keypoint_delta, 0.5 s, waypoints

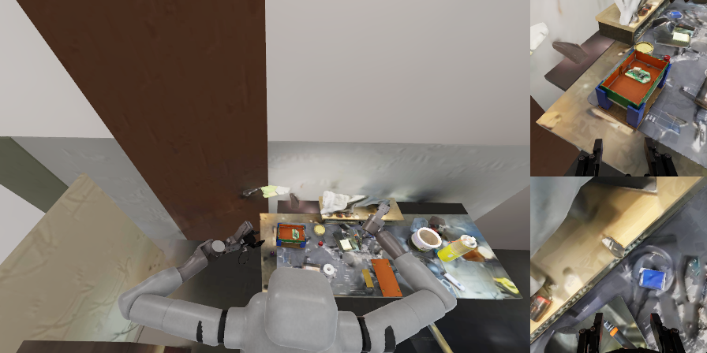R 564 1097 554, 30 87 39, 71 7 -70, 56. L -40 1037 475, 75 50 44, 51 0 -86, 50. Camera 1197, -1 76 65, 100 1 0

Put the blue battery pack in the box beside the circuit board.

R562549522533503490520492466 L500500500503500496498501503
